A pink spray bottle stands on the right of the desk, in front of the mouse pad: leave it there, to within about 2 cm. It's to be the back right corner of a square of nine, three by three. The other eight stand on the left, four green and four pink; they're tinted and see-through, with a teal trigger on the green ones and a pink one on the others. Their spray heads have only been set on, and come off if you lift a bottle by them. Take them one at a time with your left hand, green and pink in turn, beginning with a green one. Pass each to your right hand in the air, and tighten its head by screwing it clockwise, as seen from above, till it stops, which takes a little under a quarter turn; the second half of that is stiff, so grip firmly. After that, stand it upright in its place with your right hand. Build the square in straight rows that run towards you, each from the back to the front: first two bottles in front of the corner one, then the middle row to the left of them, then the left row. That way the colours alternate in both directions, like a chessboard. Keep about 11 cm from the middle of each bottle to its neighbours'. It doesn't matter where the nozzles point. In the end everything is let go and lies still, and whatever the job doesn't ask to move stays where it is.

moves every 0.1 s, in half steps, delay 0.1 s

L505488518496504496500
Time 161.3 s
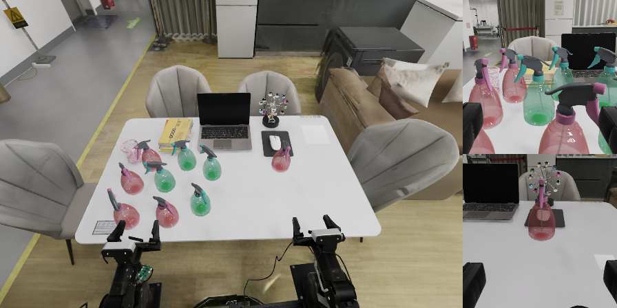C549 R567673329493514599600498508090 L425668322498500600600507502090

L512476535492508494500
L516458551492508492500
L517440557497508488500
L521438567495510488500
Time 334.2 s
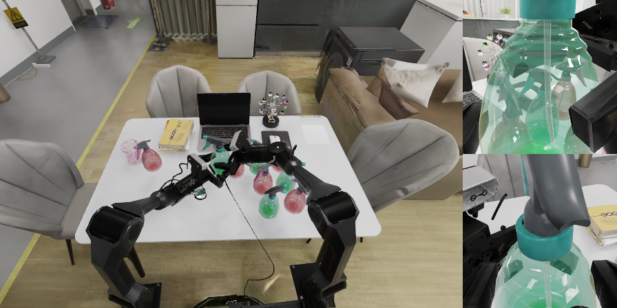C549 R488654380410536524526501596069 L491662380574504568568499426082

R500496500 L502502500500502500509
L500500500500502500507
hold
hold
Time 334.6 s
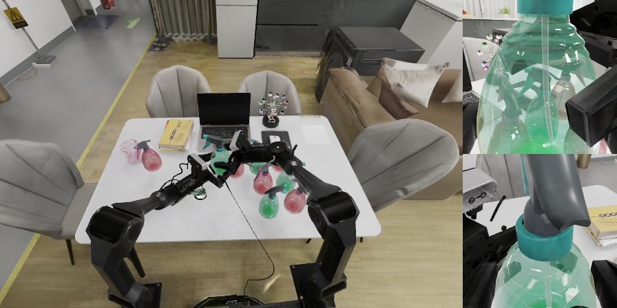C549 R488654381410536525527500596069 L491662380574504567567499426089

hold
L486498489
L473498479
L454500458
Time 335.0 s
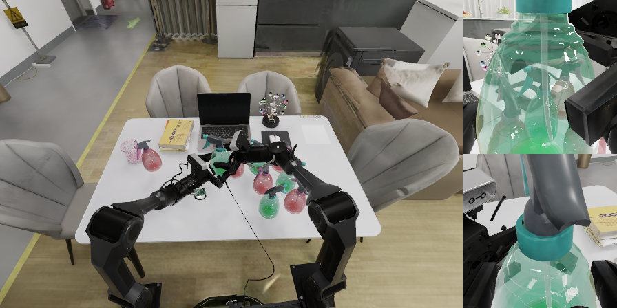C549 R487653380410536524526500597068 L490662379574504567567499426089

R504502502 L440500445
R504502502 L442500447
R502512498502500494490 L445502441490496496500
R500522492506500490490 L447506436482492491500
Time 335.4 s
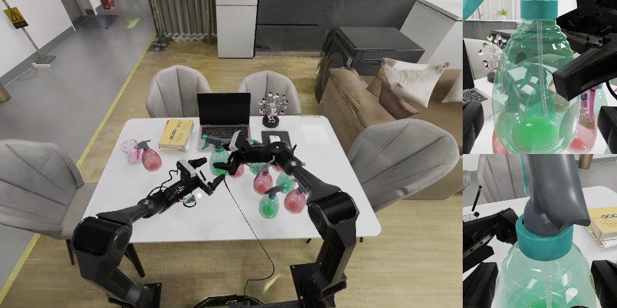C549 R487653380410536524526500597068 L481660370575503566566499425089

R501526488507500486490 L453510440478490489500
R497530484507498486490 L458516446471486485500
R495534482507498486490 L462520448463484482500
R495534482507498486490 L464528456457478482500
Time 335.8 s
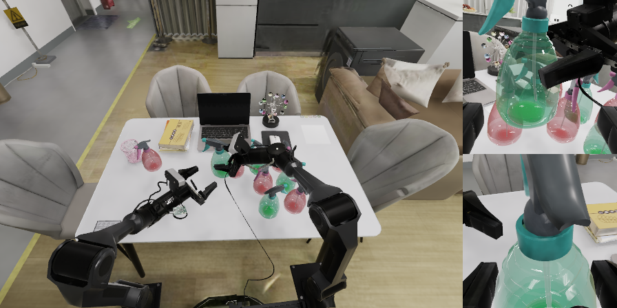C549 R488656379412540526526494596068 L475659358572505569569486429089

R497532484507498486490 L465530466453474480500
R499532486507498486490 L467530480453472480500
R499532486507496486490 L471530487453472478500
R499532486507496486490 L474528495453472478500
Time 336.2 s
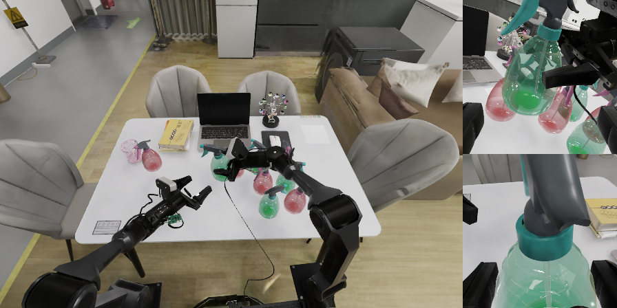C549 R487659377414543527525489596068 L470658353564511576574465443089

R499532484507498486490 L476526499455472478500
R499530484507498486490 L478524501455472478496
R499530486507498486490 L480522503455472478500
R499530488507496488490 L482516505455472478494
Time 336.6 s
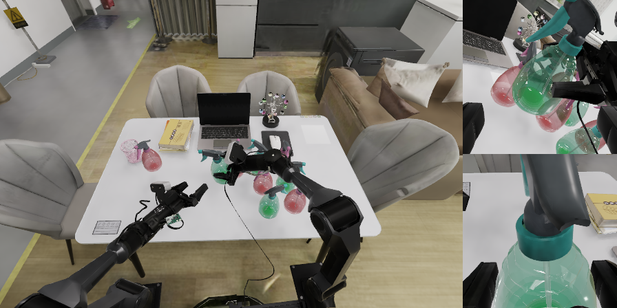C549 R487662375416547527523485596068 L467659351554520582575445464086

R499532488507496486490 L484512505457474478500
R499534486507498486490 L486512501459476478494
R499532486507498486490 L488512499459476478500
R501532486507498486490 L490514500459478478494
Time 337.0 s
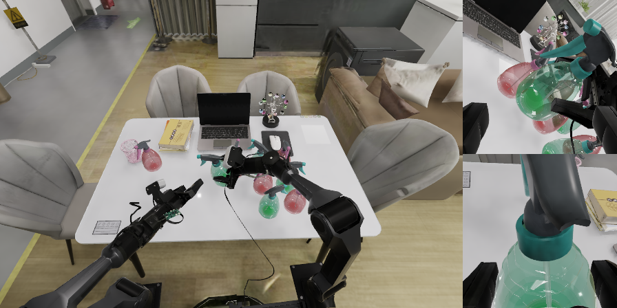C549 R486664373418550528521481596068 L465657350546528584569429486079

R501534486507496486490 L490514500457478480500
R501534486507496484490 L492516498457478480495
R501536486507496484490 L492516496457480482500
R503536486507496484490 L494518496457482482494
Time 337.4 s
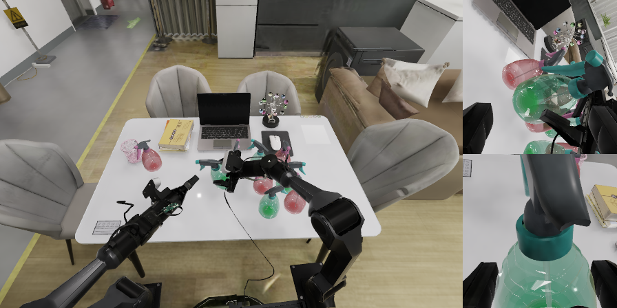C549 R486667371420553528518477596068 L463655349540538583557418510073

R503536486507496484490 L496520496457482482495
R503536486509496484490 L500520496459484482494
R503536486509496484490 L500522498459484484500
R503536486509496484490 L504522498459484482495
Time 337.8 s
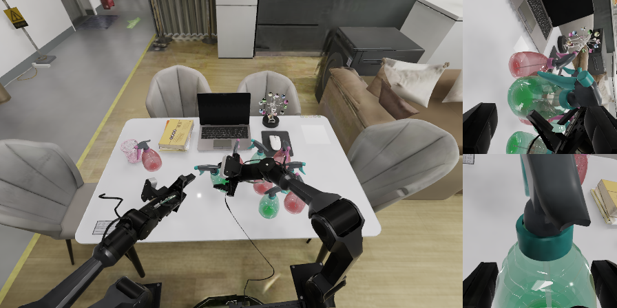C549 R486670368422556528515473595068 L463654347538548579542415532066

R503536486509496484490 L506526500457484482500
R505536486509496484490 L508532502455484482494
R505536486509496484490 L510536502453486482500
R505536488509496484490 L512536505453486482494
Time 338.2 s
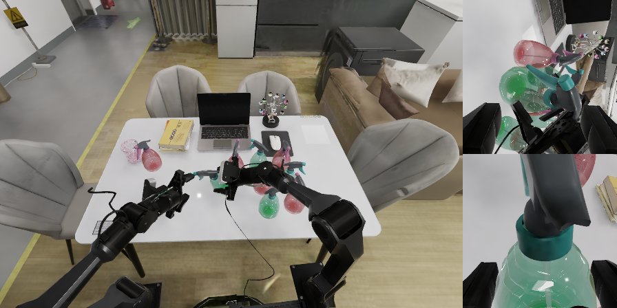C549 R486673366424559528511469595068 L465652346540556572525417550059

R505538488509496482490 L514536505451486482500
R505538488509496482490 L516538503451486482494
R507538486509496482490 L516540503449486482500
R507538486509496482490 L516542501447488482495
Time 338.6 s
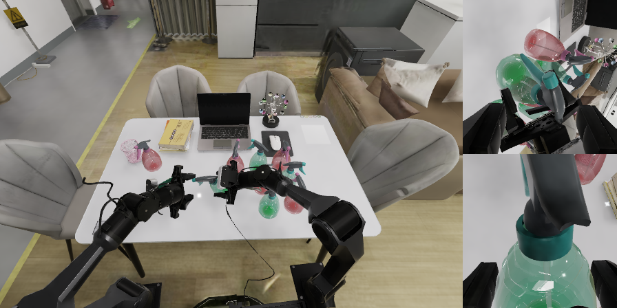C549 R486676363427562528507466594068 L467652346543564564509427567052

R507538488511496482490 L518542499447488482500
R507538488511496484490 L518542497449490484500
R506536490509496484490 L518542497451492486500
R508532494509496486490 L516540497457496488500
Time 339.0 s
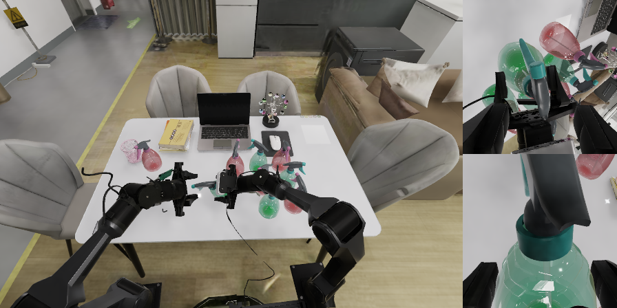C549 R486680361429565528503463593068 L470653347547570553495441581050

R506530494509496486490 L516540495457496488500
R508532492509496484490 L516540493457496488500
R508532492509496484490 L516540491457496488500
R508526496507498488490 L513536489464500494500
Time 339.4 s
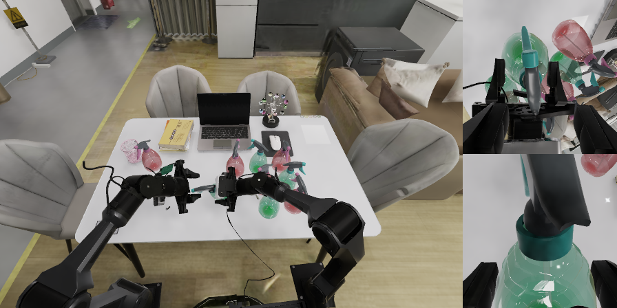C549 R486682359431567528500461592068 L472654347551573546488454588050

R508522500506498490490 L511534488472502499500
R508518502504500492490 L507532488478504501500
R508518502504500492490 L505534488480504501500
R508516502504500492490 L505534488480504501500
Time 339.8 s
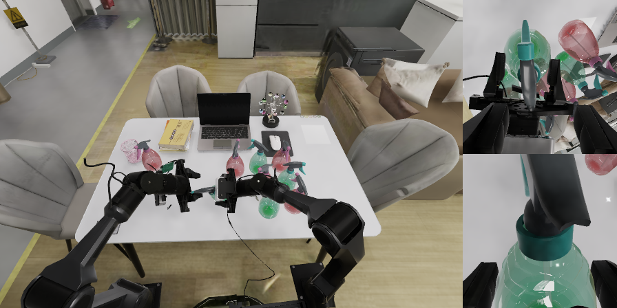C549 R486682359431567528499461592068 L472654347552574543486457589050

R508518502504500492490 L505534488480504501500
R506514502504500494490 L505528488484504501500
R504510502 L502516492490502502500
R502508502 L502508494
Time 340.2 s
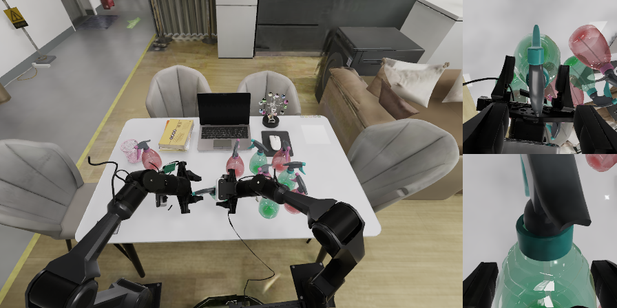C549 R487684359433568530499459591068 L473658346552577537488464592050

R500506500 L500502496
R500504500
R500504500
hold
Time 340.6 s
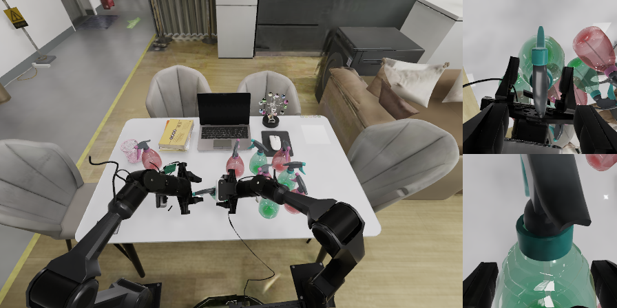C549 R487684359433568530498458591068 L473658346552578536488465593050

hold
hold
hold
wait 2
L512516509502496500488
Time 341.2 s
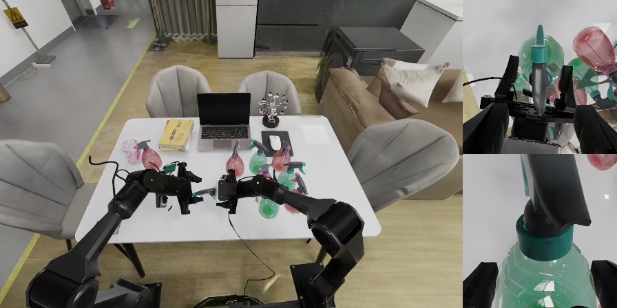C549 R487684359433568530498459591068 L473658346552578536487465593050

L521530513502494500488
L519532515502492500494
L517536515500494500500
L515534515
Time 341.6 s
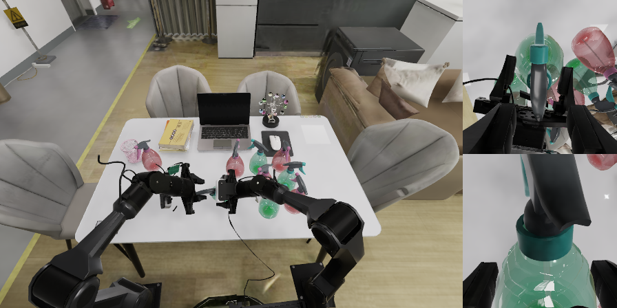C549 R487684359433568530498459591068 L476661348551577538484465592039

L515532515500496500500
L514526511
L512522509
L510520506
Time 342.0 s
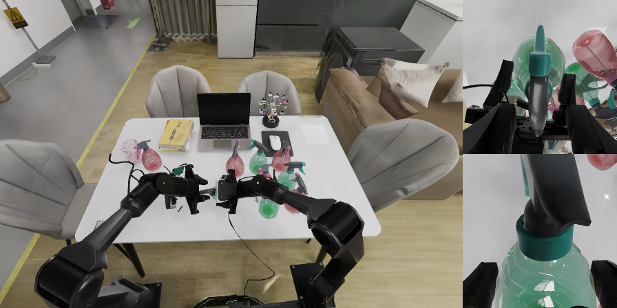C549 R487684359433568530498459591068 L478665350551577538483466592039

L510520506
L510518506
L508516504
L508514504
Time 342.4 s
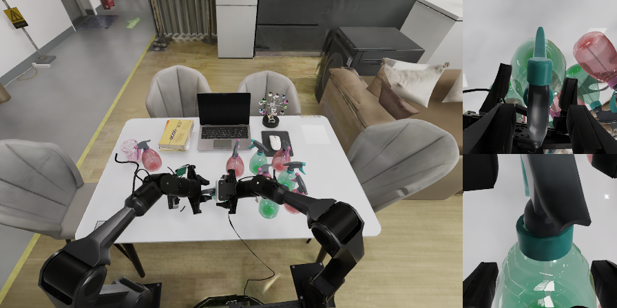C549 R487684359433568530498459591068 L479667351550578538482466592039

L506510502500498498462
L504506500502500498462
L502504498502500500476
L502504498502500500487
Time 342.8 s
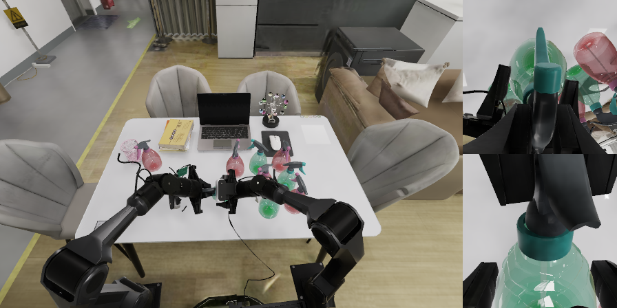C549 R487685359433568530498459591068 L480668351550577538482466592014

L502504498502500500487
L502504498502500500487
L502502498516520511490
L502502498529540521490
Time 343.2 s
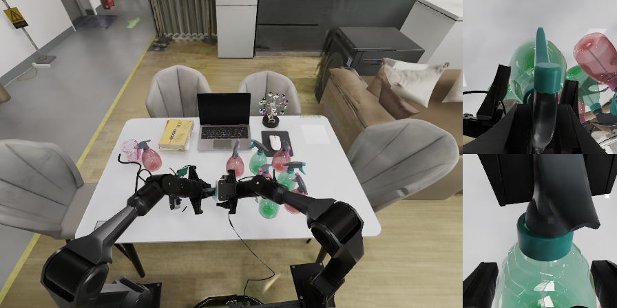C549 R487685359434569530498459591068 L480669352550577539483465592014

R500496500 L500500498548570538490
R500496500 L500500498560588547490
R498496498 L500500498566598553490
R498496498 L498500498570600555490
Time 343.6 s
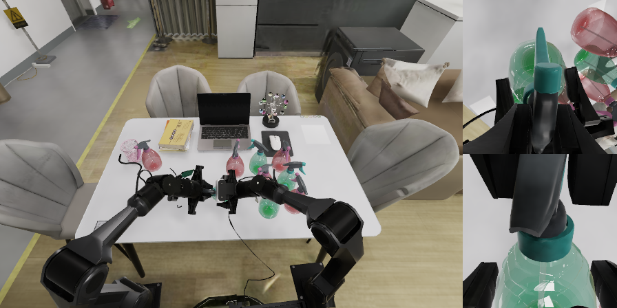C549 R487685359434569530498459591068 L480669351551577539531442576014

R498496500 L498500498566594553490
R498496500 L498500498562588551490
L496500498552574542490
L496502498544564538490
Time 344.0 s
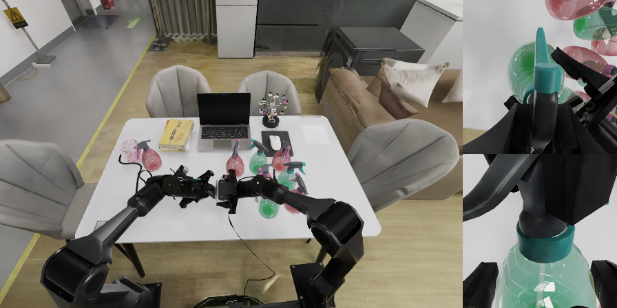C549 R487685360434569530500459591068 L480669351551577539571437531014

L496502498529542525490
L496502498517526517490
L494502498511518513490
L496502498510514510490
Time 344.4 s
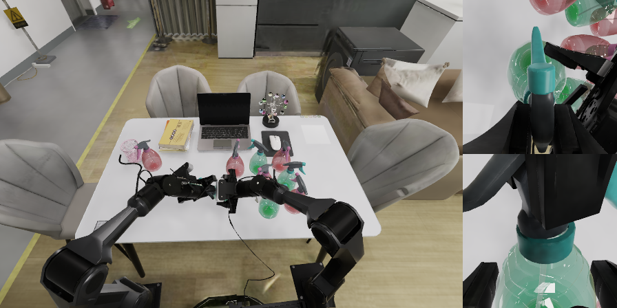C549 R487685360434568531499458591068 L480669351551577539578440516014

L496502498510514510490
L494502500510512508490
L496502500508512508490
L496500498508512508490
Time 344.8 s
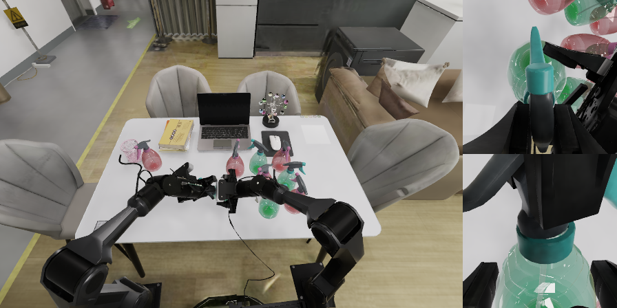C549 R487685360434568531499458591068 L480669351551577539579440514014

L496500498506510506490
L496500498506508506490
L498500498504506504490
L498502498502504504490
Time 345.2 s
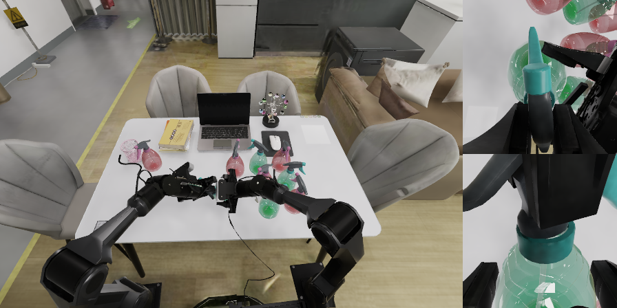C549 R487684360434568531499458591068 L480669351551577539580441511014

hold
L498500498502502502525
L498500498502502502525
L500500500498496498518
